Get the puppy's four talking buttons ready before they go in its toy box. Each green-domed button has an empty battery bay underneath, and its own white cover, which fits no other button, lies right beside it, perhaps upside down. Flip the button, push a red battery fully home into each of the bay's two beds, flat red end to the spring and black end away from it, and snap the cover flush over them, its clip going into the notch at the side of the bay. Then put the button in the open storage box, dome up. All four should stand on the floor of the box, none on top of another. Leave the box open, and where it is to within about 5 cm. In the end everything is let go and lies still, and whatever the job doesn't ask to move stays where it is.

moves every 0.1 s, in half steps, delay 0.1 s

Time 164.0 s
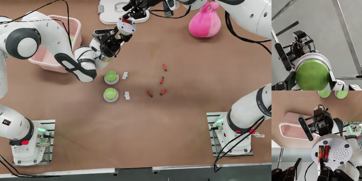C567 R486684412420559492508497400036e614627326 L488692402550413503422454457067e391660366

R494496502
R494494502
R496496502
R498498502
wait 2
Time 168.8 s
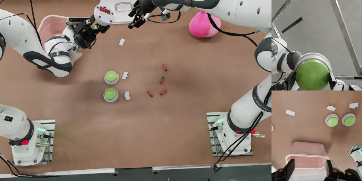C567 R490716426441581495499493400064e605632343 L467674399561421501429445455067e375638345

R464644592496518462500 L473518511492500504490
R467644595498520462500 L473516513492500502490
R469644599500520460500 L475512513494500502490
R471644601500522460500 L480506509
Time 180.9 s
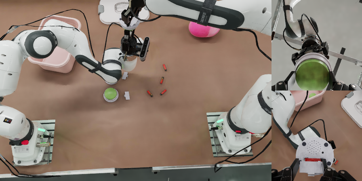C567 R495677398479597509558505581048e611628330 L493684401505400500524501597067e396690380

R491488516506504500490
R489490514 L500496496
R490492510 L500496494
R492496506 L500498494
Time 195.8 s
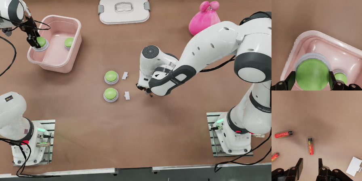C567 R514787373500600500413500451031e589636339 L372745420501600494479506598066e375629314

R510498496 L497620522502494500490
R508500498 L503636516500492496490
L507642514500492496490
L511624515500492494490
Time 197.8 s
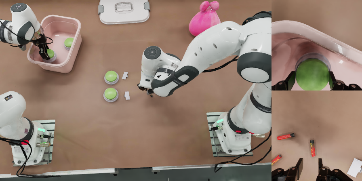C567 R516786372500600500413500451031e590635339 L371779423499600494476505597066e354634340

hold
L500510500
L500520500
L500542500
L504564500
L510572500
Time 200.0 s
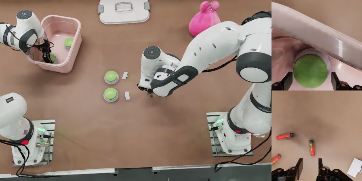C567 R516786372500600500413500451031e590635339 L372790424499600495476505597076e349639348

L490392490
L485370483500504506500
L483354479500504506500
L485334477500504506500
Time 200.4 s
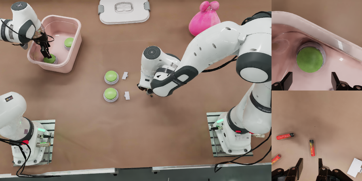C567 R516786372500600500413500451031e590635339 L373777426502600495475505597076e355635340

L485322475500504508500
L508342468500518506508
L532366463500530504508
L581428450500556500507
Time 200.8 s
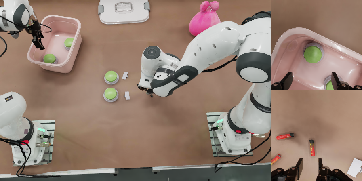C567 R516786372500600500413500451031e590635339 L372754425499600495479505598080e367630324

L619480440500576496500
L648522429500594494500
L658546422498604494500
L658554424500608494500
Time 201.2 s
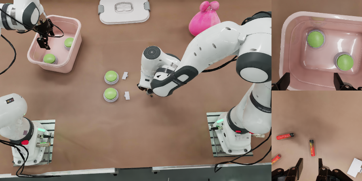C567 R516786372500600500413500451031e590635339 L390749420499600496517504598084e373629316

L658556428502610494500
L661558434502610494500
L661560436500612494500
L659562440500612494500
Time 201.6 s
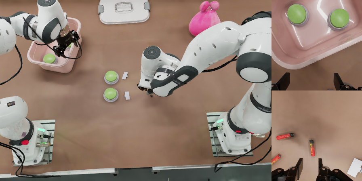C567 R516786372500600500413500451031e590635339 L416756409498600499567502574084e375629316

L661564442498612494500
L665564446496612494500
L673562448494614494500
L667566452492606494500
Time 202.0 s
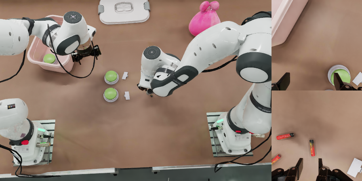C567 R516786372500600500413500451031e590635339 L439765400496600503597503526084e374631327

L658572456490596494500
L616584468490572494500
L579592480490550496500
L540570494492530498500
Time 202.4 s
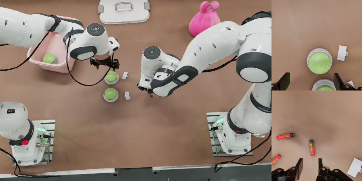C567 R516786372500600500413500451031e590635339 L460774393499600503598502481084e375639347

L518544501496516498500
L508514506498510498500
L504496508502508500500
L502488508502506500500
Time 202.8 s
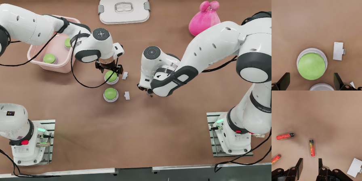C567 R516786372500600500413500451031e590635339 L464783392500600499597500474084e377645356

L502490504502506500500
L498490502502506500500
L498492500
L496492500
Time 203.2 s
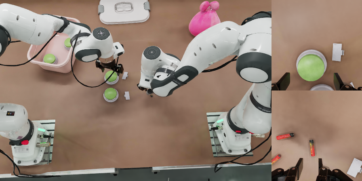C567 R516786372500600500413500451031e590635339 L464783393501600499596499473084e377645356

L496492500
L496494500
L496494500
L496494498
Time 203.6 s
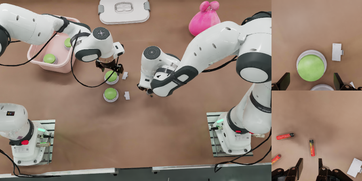C567 R516786372500600500413500451031e590635339 L464782393501600500596499471084e377645356

L496496496
L496500496
L494502494
L494504494
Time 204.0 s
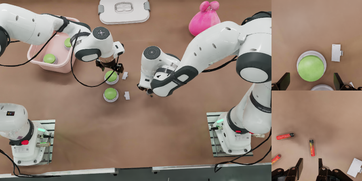C567 R516786372500600500413500451031e590635339 L464781394501600501596499471084e377644355

L494504494
L496502496
hold
hold
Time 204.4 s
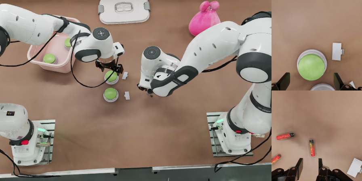C567 R516786372500600500413500451031e590635339 L464782393500600500596500471084e377644355

hold
hold
R498510500500496500500 L498510502
R498520500500490500500 L496522502
R496542500500482500500 L496542504
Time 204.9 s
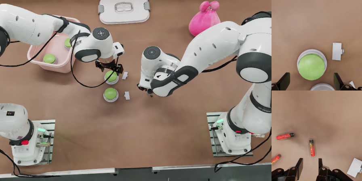C567 R516786372500600500413500451031e590636339 L464782393500600500596500472084e377644355

R496562500500474500500 L500558506
R496568502500478500500 L508558504
R494566502500484500500 L514556503
R492554504500490500500 L520548499
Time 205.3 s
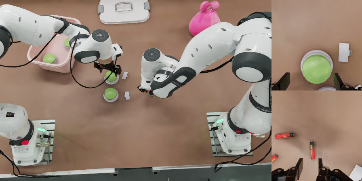C567 R516791372501600500417501444031e587637340 L461786393498600500596502472084e378645356

R490540506500492502500e474524533 L520542501
R488528505500494502500e483518529 L522534501
R488520505 L522528503
R488516507 L522524503
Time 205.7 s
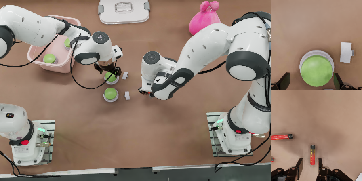C567 R517795372501600500420501441031e584639342 L461789393498600500596501471084e379647357

R486516505 L522524505
R486516503 L522524505
R488516501 L520522503
R492514502 L516518503
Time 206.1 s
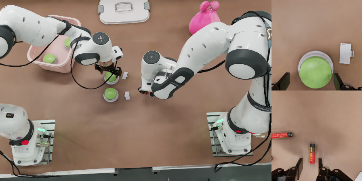C567 R516796372500600500420500440031e584640344 L461790393499600501596501471084e379647358

R496510502 L512512503
R498504502 L506504504
L502498504
R502496500 L498494502
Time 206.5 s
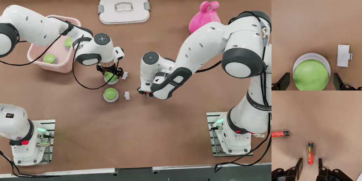C567 R515798372500600500420500441031e583641345 L464793393501600499596499472084e380650361

R504496498 L496492500
R504496498 L494494498
R504496498 L494494498
R504496498 L494494500
R504496498 L494494500
R504496498 L494494500
R504496498 L494494500
R504496498500500500469 L494494500502500502460
R504498498500500500469 L494496498502500502460
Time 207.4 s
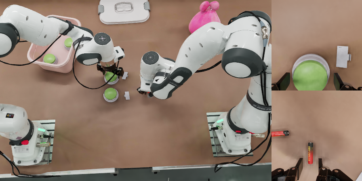C567 R515798372500600500420500441031e583641345 L464793394501600500596499472083e380650361

R504498498500500500470 L492498496500500502460
R504500496500500500485 L492502496500500502460
R504500496500500500491 L492502496500500502460
R504498496500500500491 L494502498500500502460
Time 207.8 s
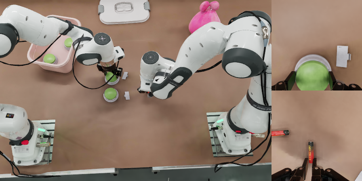C567 R514797373500600500420500441009e583641345 L464792394501600500596499471066e380650361

R504472496500500500491 L496492498
R504448496 L496482500
R504412498e565458473 L498446500
R504384498500504500491e584448460 L502410498
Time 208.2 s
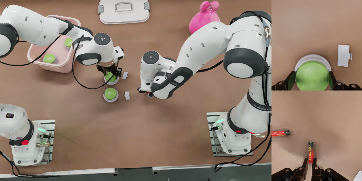C567 R514795372500600500420500440009e585639344 L463791394500600501596501471066e379648359

R506382504500522502491 L504382500498492490490
R508390508500540506491 L502366506499486482490
R508400508495570512491 L497374512499472470490
R504406506491594518491 L495386518500460462490
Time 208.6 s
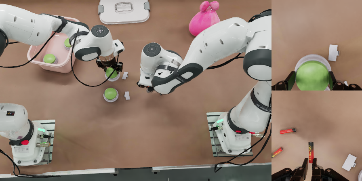C567 R514779374498600502413499451009e595633339 L466776393505600499597495478066e376642351

R502402508485614521491 L499396524496450456490
R502394510483626523491 L499402528494442456490
R501388514477630523491 L496408534494446464490
R504416508481592517491 L498424534497456472490
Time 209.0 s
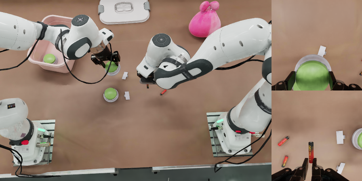C567 R514766376488599501401488506009e605629332 L467761394526596497596474505066e372633336

R502414508479592517491 L500424538497456476490
R502442504483564513491 L504436532499466480490
R498432506477580515491 L510416535493458476490
R496418508471596519491 L514396537487450471490
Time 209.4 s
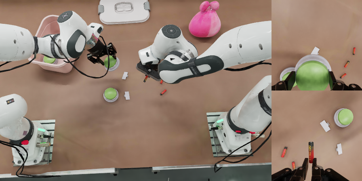C567 R514755377480598501415483550009e614627325 L466753396539592499588464530066e378630319

R493398512463616522491 L520376539480444461490
R493384514459624524491 L528364541476442457490
R491376514455626524491 L534362538472446451490
R489376514451626526491 L537366532470450449490
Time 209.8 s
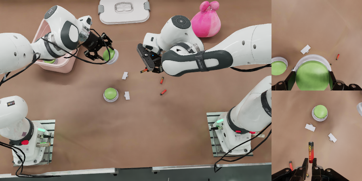C567 R514743380471596499459488590009e621627320 L465740400552585502569456558066e382631306

R485376515447624525491 L537376526471460443490
R479376517443622525491 L535384524473466441490
R475376521437620525491 L535396522477474437490
R471374523433618527491 L531406518481480435490
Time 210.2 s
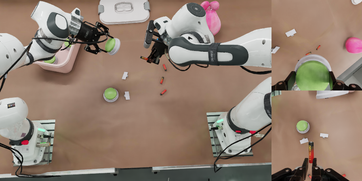C567 R515727383460592500524511596009e628627311 L469724403572569504542452577066e382631300

R467372524429614527491 L531418514491490430490
R465372526427612526491 L529424511498494426490
R463370528423610526491 L530434509508498422490
R460368530421608526491 L531442512514500421490
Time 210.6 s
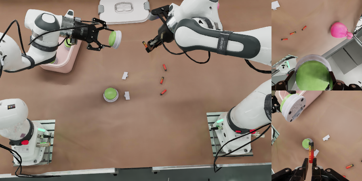C567 R513711387449586499571543555009e630628306 L474713403591541505520447582066e379630301

R460368532417606526491 L533452514520502417490
R460366534415604526491 L535458520524500413490
R458366534411600528491 L535464526528496409490
R458366534409598528491 L535468532531492405490
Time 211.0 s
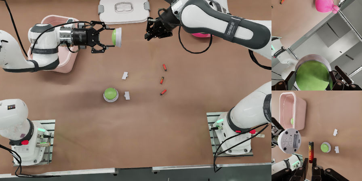C567 R510696392439579498579560487009e629629304 L478705399600504503500435576066e376630310

R458366534405594527491 L534470536531486403490
R460364536403592527491 L534472544529480403490
R460366536401586527491 L533472554523476403490
R460368536401582527491 L535472560517474405490
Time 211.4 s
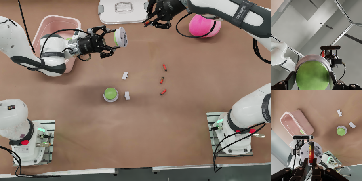C567 R508680397429571498548546425009e628629303 L482700394592461499470429564066e369635338

R450396532413566524491 L533474560510476408490
R441422529427552520491 L531476556508480412490
R423464522449532518491 L525482553505482428490
R411494520467516514491 L519490553503484442490
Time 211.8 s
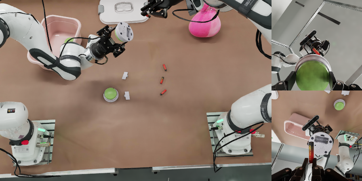C567 R504668399423564498513512402009e626629304 L486693395567425501439446558066e369653367

R405516521481506513491 L512500549502486464490
R403526521489502512491 L502504542503488478490
R417514520493500512491 L496506538503488488490
R431500519495500512491 L494508532502488494490
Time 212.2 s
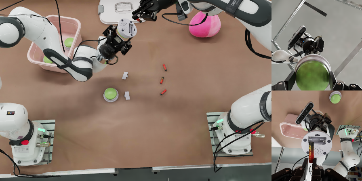C567 R496674399422563496507503400009e622628308 L489691398552415502430458557066e374666376

R447482517497500512491 L495510530502488496490
R459470516497498512491 L495510528502488496490
R465466514497498512491 L495510526500490496490
R467466512497498512491 L497510520500492496490
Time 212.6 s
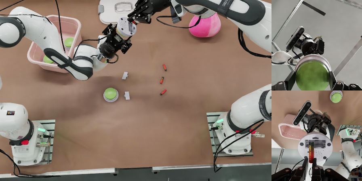C567 R492677400422563496507502400009e620627311 L489691399552414502428457554066e374667377

R467468512497498512491 L497508512
R467470512497498512491 L498504506
R471476513498498510491
R479486511500498506491 L498494498
